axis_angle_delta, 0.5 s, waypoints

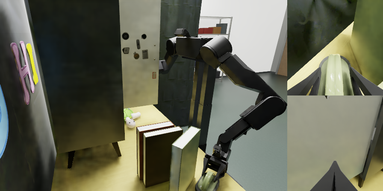R 308 -264 342, 48 88 0, 88 -48 -1, 0. L 200 479 52, 84 48 -25, 50 -87 1, 50. Camera 676 933 651, -32 -88 -34, -94 35 0

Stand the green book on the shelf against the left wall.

right position: 0.0 0.0 0.0
left position: -1.8 -1.7 5.9; rotation: 0.44 -0.90 0.02 2.8; gripper: 5.9
